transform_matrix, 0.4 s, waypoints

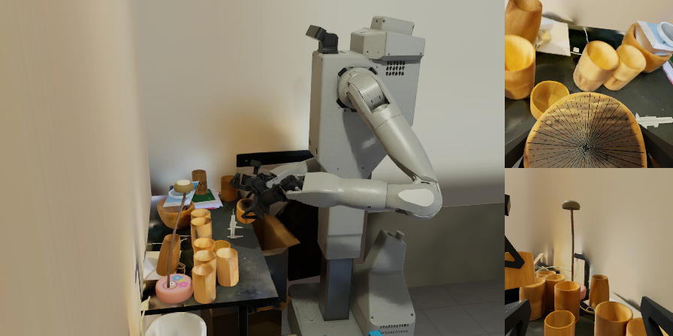R 447 45 218, 59 76 28, 78 -63 5, 89. L 445 258 210, 76 -36 -54, -19 -92 35, 74. Camera 573 1800 935, -9 -93 -34, -100 10 0
right matrix: -0.212 0.777 0.592 0.447 -0.186 -0.627 0.756 0.045 0.959 0.050 0.277 0.218; gripper: 0.089
left matrix: 0.622 -0.191 0.759 0.445 0.162 -0.917 -0.363 0.258 0.766 0.349 -0.540 0.210; gripper: 0.074

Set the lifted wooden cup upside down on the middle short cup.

right matrix: -0.103 0.677 0.729 0.430 -0.087 -0.736 0.671 0.052 0.991 0.005 0.135 0.168; gripper: 0.090
left matrix: 0.618 0.048 0.785 0.441 0.041 -0.999 0.028 0.258 0.785 0.015 -0.619 0.168; gripper: 0.059
